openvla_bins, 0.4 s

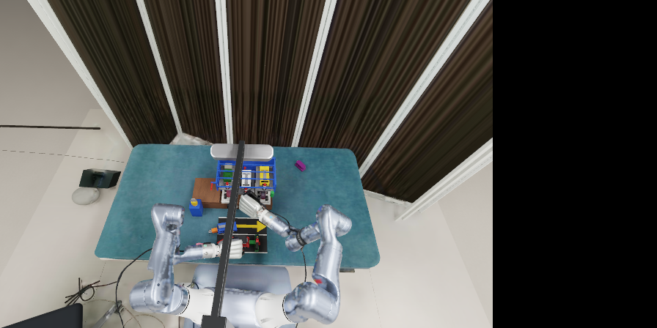R 31 160 1210, 18 -4 98, -96 -24 17, 15, tips -19 100 102, -38 115 130, -34 77 77, -48 82 64, -65 80 58. L -61 401 1200, 1 33 94, 100 4 -2, 53, tips -4 91 125, 11 133 148, 13 82 72, 32 78 72, 49 80 66. Camera 1273, 0 -57 -82

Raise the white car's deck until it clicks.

128 114 107 128 128 128 10 128 128 128 128 128 128 128 128 128 128 128 128 128 128 128 128 128 128 128 128 128 142 128 128 128 128 128 128 128 128 128 128 128 128 128 128 128
